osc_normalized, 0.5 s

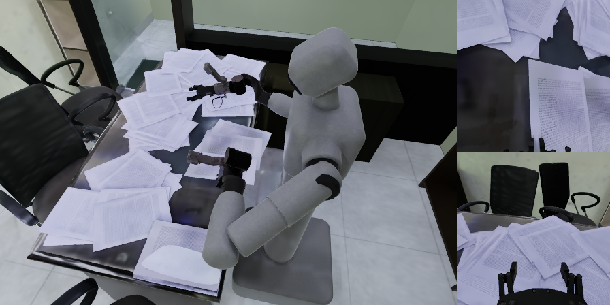R 559 -429 166, 96 11 -25, 12 -99 4, 71. L 318 11 95, 35 -31 -88, 3 -94 35, 8. Camera 157 676 1005, 12 -66 -74, -98 -19 1

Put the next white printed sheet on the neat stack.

[0.000, 0.000, 0.000, 0.000, 0.000, 0.000, -1.00, 0.107, 0.449, 0.029, 0.000, 0.002, -0.011, 1.00]
